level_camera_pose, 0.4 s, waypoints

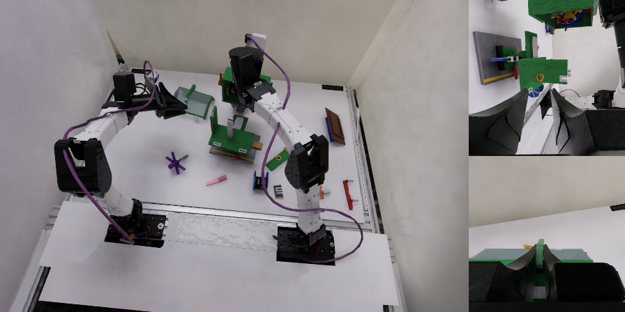R 80 624 688, 27 24 93, 96 2 -28, 8. L -172 695 559, 88 28 39, 35 -93 -12, 33. Camera 922, 2 88 47, 100 -2 0
R520656422527524593596502472008 L457674390588528539535407488033

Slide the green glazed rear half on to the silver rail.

R520656420527523593596503472000 L457674389588528539535407488034
